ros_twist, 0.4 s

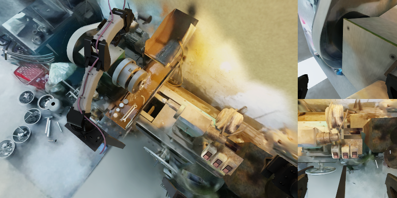R 276 -357 312, 47 0 -88, -1 -100 0, 90. L 455 590 68, -25 75 -61, 7 -62 -78, 89. Camera 72 -23 819, 28 21 -94, 60 -80 0

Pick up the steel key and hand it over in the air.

right_twist: {linear: {x: 0.000, y: 0.000, z: 0.000}, angular: {x: 0.00, y: 0.00, z: 0.00}}
right_gripper: {position: 0.090}
left_twist: {linear: {x: -0.004, y: 0.019, z: -0.016}, angular: {x: 0.00, y: -0.01, z: 0.02}}
left_gripper: {position: 0.090}
